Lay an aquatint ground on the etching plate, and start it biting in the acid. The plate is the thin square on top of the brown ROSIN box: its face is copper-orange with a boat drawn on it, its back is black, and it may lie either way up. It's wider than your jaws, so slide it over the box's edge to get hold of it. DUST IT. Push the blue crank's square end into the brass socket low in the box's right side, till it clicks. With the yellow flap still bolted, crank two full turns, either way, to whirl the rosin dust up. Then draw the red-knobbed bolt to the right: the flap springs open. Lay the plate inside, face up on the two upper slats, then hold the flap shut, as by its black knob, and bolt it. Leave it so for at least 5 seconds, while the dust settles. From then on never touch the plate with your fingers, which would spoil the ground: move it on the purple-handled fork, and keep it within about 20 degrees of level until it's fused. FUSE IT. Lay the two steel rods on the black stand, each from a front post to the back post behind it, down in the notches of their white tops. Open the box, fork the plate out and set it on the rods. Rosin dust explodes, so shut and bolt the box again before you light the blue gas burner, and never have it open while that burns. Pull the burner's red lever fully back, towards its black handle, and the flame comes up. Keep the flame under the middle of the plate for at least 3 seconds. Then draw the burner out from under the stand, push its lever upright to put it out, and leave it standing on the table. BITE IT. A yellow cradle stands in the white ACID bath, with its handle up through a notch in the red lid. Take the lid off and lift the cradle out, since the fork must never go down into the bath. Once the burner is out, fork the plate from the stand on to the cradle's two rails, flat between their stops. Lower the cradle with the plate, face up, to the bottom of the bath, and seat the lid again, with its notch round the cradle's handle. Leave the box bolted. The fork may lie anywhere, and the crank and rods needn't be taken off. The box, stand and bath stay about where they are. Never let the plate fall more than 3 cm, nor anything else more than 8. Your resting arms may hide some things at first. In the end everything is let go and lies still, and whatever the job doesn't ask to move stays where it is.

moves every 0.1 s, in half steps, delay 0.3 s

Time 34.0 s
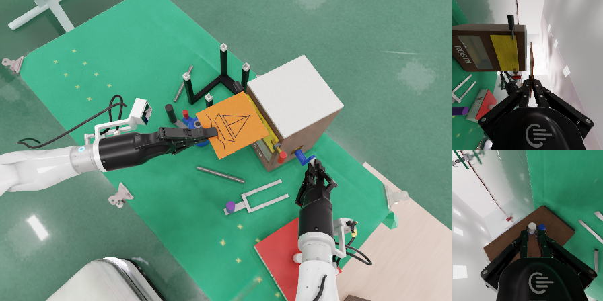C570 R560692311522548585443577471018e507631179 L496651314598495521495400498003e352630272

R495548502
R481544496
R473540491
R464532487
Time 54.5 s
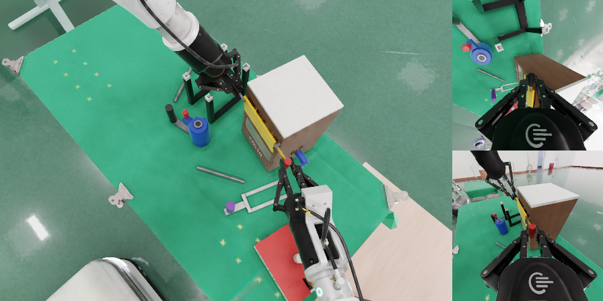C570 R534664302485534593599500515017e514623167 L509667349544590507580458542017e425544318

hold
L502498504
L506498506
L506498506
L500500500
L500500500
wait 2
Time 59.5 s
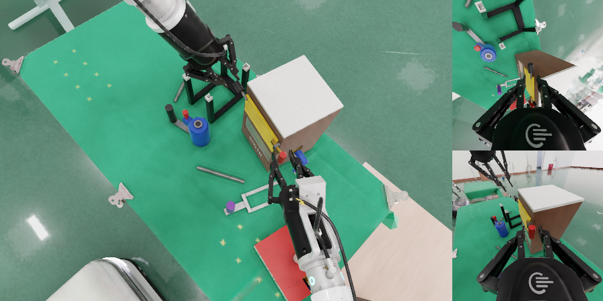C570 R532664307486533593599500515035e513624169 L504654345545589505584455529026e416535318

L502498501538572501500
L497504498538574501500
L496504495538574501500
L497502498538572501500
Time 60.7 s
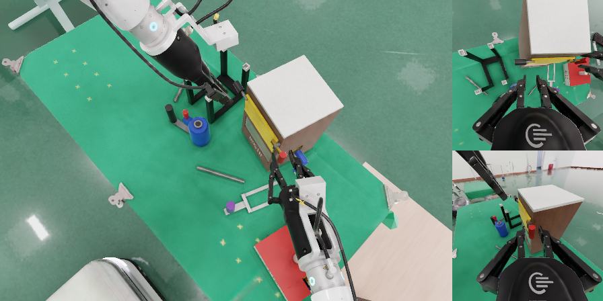C570 R532664306486533593599500515035e513624169 L500664338549587500534481408026e406545325

L485560466505522498500
L487560465506524497500
L483560465505522498500
L485560466505522498500
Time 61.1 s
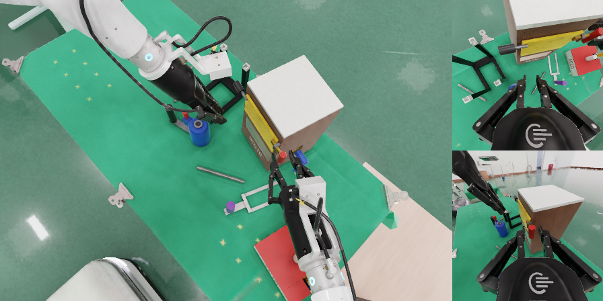C570 R532664306486533593599500515035e513624169 L498676332551586497517486402026e404553327

L488560464508524498500
L483560465505522498500
L484560463505524498500e489556503
L484560468505522498500
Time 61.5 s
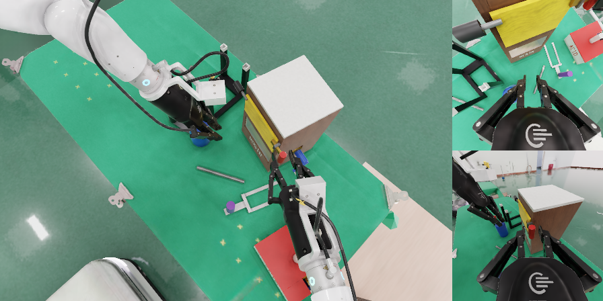C570 R532664306486533593599500515035e513624169 L495689325551586493500492400026e403562329

L484556471505520498500
L491534483503510499500
L495526488503508499500
L498526487505512498500
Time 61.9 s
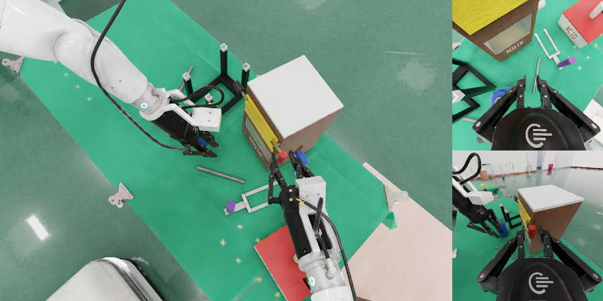C570 R532664306486533593599500515035e513624169 L492701318550585488482496402026e402571329

L492530482503510499500
L494524485503508499500
L498518492500506500500
L498514492500506500500
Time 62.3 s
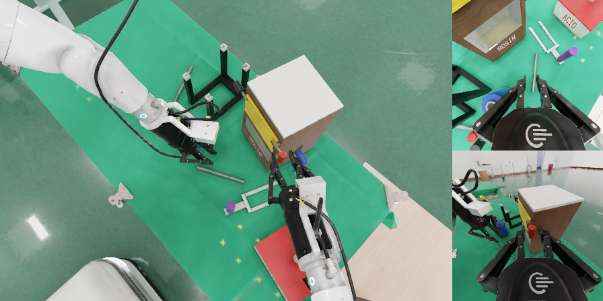C570 R532664306486533593599500515035e513624169 L491706315550586486475499403026e401576329

L497512489500504500500
L497514489
L497514489501506498500
L496512491
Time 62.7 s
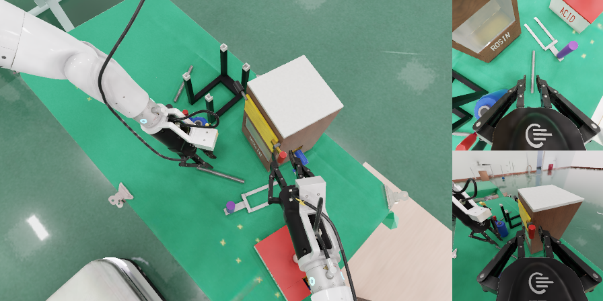C570 R532664306486533593599500515035e513624169 L490709314550586485471500404026e401580328

L497506498
hold
hold
hold
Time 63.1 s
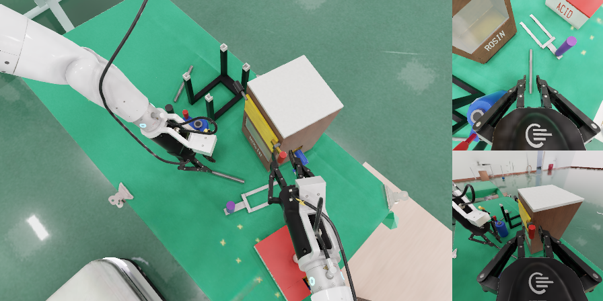C570 R532664306486533593599500515035e513624169 L490711313550585484468501405026e401583327

hold
L510524494
L524546490
L529552482
L529544482
L521534487
L516526488
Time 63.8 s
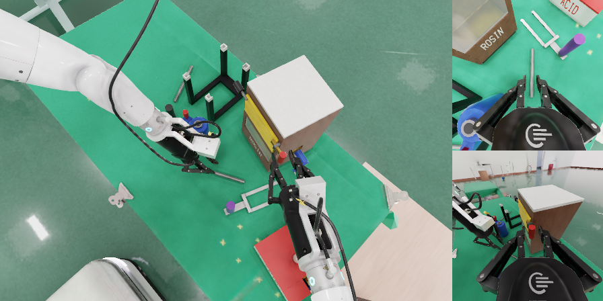C570 R532664306486533593599500515035e513624169 L493718312550585485468501405026e404588326

L511516493
L508510493
L505504496500502500474
L502500497500502500474
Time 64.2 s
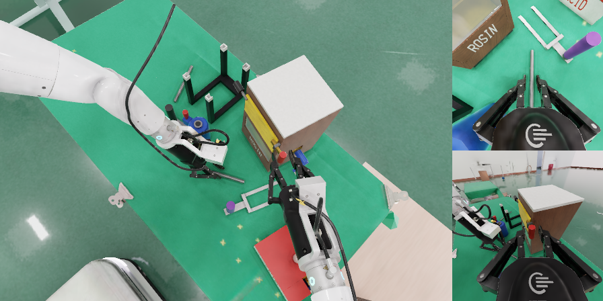C570 R532664306486533593599500515035e513624169 L496724311550585485469501405026e408594323

L502500497500500500484
L501500498500500500492
L502500497500500500492
L501500498500500500492
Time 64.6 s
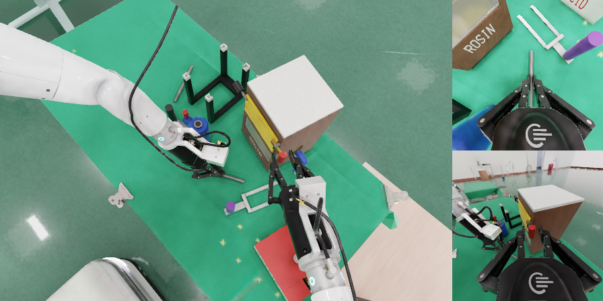C570 R532664306486533593599500515035e513624169 L497725311550585484468501405008e408595322

L499486497
L499470497
L497440514500494500492
L491418525500486500492
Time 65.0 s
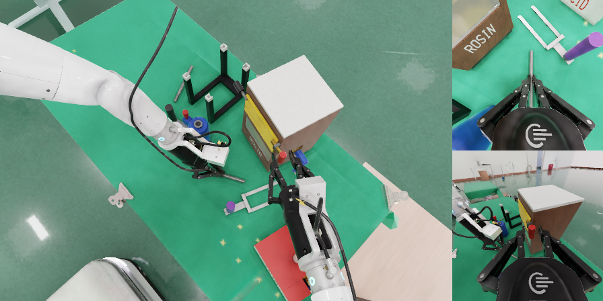C570 R532664306486533593599500515035e513624169 L496724309549585484468501405008e408592323

L478408538497476498492
L470406545494470499492
L463408550487468502492
L466404548482470504492
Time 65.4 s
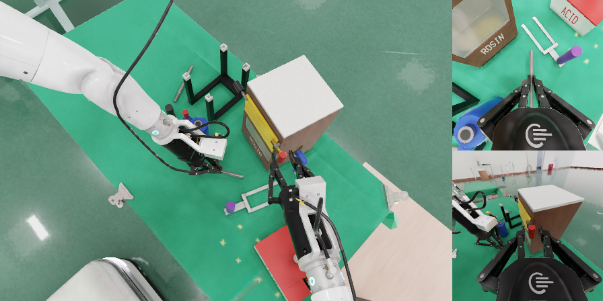C570 R532664306486533593599500515035e513624169 L494709312551585487478498402008e405579327

L470412554481466505492
L479418557484464505492e453454501
L495434566491462504492e476456498
L504448574496462502492
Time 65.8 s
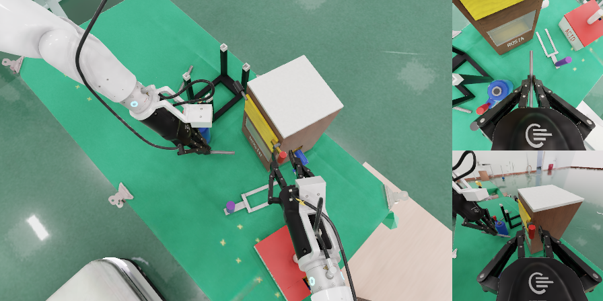C570 R532664306486533593599500515035e513624169 L486692321550586489501486401008e397564330

L515468575503468499492
L523480573505468498492
L521488553505478498492
L526490551508482498492
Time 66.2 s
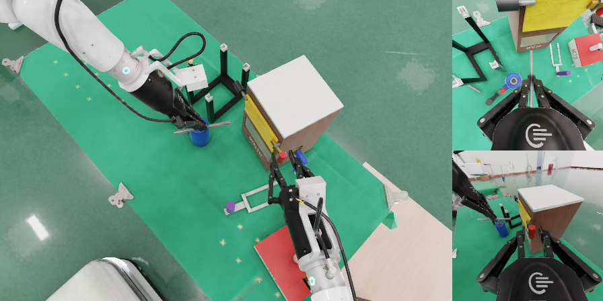C570 R532664306486533593599500515035e513624169 L487681335551586498528482406008e394556329

L527496561506474497492
L528494552509480496492
L530494556506482497492e545488489
L533496560502480497492
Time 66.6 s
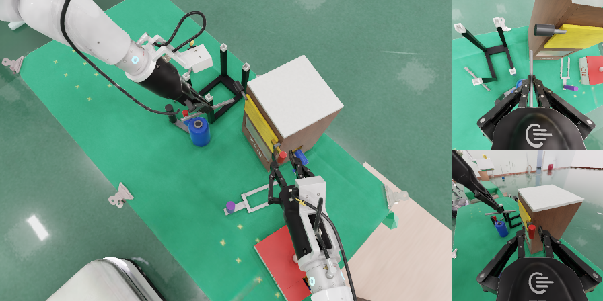C570 R532664306486533593599500515035e513624169 L491680346550586511545484412008e401551328

L534498563499476497492
L520502534498486499492
L518500524498492499492
L516502529498490499492
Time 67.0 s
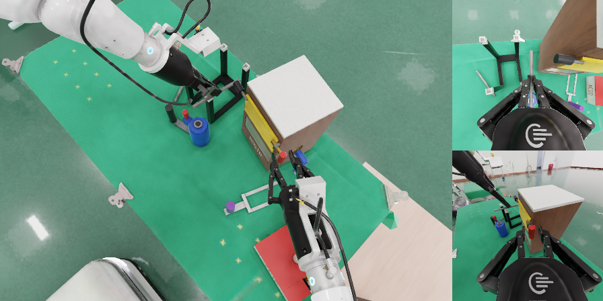C570 R532664306486533593599500515035e513624169 L496680359550584520557486419008e409551326

L519502531498488499492
L517502523498490499492
L513500517498494499492
L510500515498494499492
